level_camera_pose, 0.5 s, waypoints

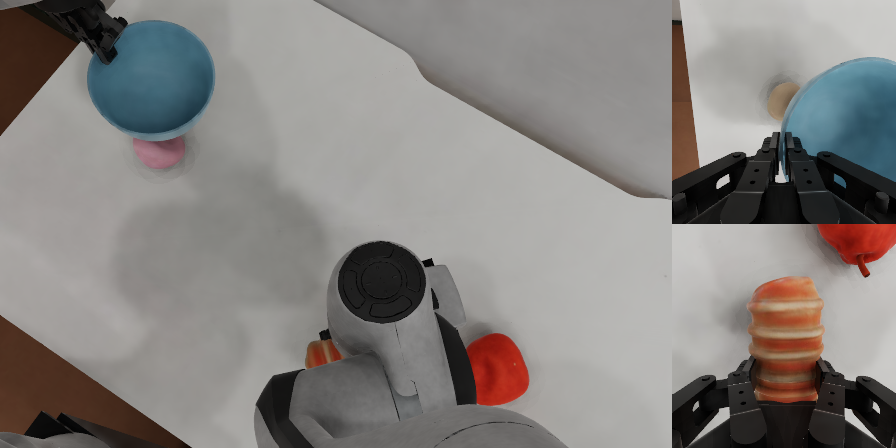R 36 947 171, 0 100 2, 30 2 -95, 47. L -281 857 516, 11 99 -10, 85 -15 -51, 5. Camera 1010, 0 95 32, 100 0 0
R509737293500600502530502405047 L430714379511599490585485449005

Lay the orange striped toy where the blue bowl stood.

R503736313500600500529500404006 L431715382518598488582479447000
